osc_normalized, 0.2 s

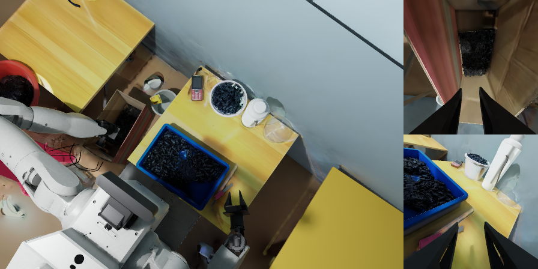R 337 -291 599, 75 57 -34, 66 -68 32, 44. L 241 404 320, 13 1 -99, -12 99 0, 30. Camera 290 -124 1962, 13 8 -99, 59 -81 1

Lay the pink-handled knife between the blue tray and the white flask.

[-0.051, -0.028, 0.009, -0.282, 0.099, 0.172, 0.03, -0.003, -0.002, 0.224, 0.000, 0.000, 0.000, 0.32]
